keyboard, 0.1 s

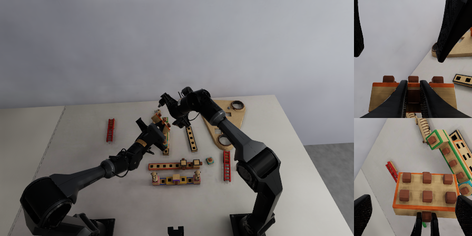R -53 605 497, -51 76 40, 60 65 -47, 91. L -86 637 463, 47 22 86, 62 61 -50, 13. Camera 887, -2 79 62, 100 3 0

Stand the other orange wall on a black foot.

R> d10 r8 s1 e1 L> x13
